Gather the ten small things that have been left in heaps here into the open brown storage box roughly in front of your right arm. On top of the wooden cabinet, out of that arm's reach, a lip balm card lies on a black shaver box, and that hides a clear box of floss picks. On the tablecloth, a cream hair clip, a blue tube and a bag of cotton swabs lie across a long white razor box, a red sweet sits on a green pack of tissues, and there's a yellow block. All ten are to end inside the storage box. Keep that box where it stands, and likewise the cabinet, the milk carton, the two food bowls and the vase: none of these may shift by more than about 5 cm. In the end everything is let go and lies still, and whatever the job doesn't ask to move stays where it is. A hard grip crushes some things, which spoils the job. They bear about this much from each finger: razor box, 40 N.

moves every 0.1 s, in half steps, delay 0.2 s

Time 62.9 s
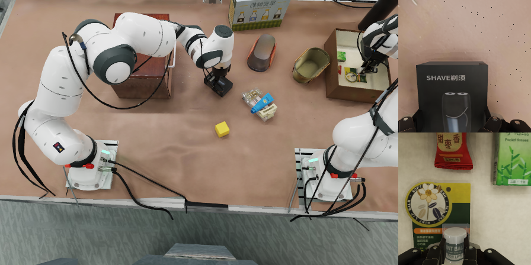C570 R709768430500600500514500599025e660623357 L521766410500600500568500574073e429641360

R498494496 L494502496
R498494496 L494502496
R498494496 L494502496
R498494496 L494502496
R498496496 L496502496
R498496494 L496500496
R496498494
R496500494
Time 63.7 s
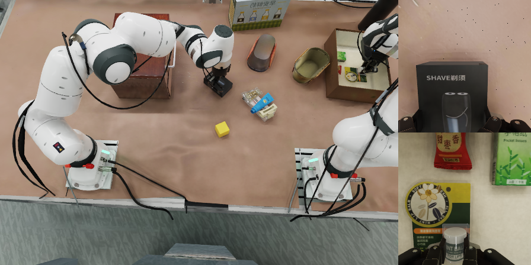C570 R709767431500600501514499599025e660623357 L521766409500600500568500574073e429641360

R496500492
R498500494
R498500496
hold
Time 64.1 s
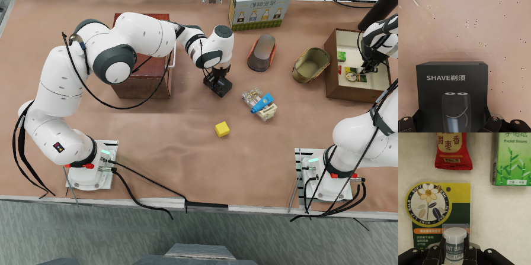C570 R708767430500600501514499599025e659623357 L520766409499600500568500574073e429641360

hold
hold
hold
hold
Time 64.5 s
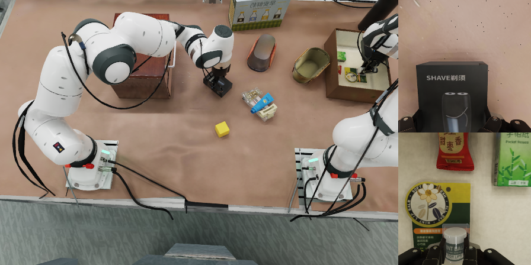C570 R708767430500600500514500599025e659623357 L520766409499600500568500573073e429640360

R500500500498500500520 L502502500500500500515
R500500500498500500520 L502502500500500500515
R502500502500500500520 L502500500500500500515
R502500502500500500513 L502500500500500500512
L502502500
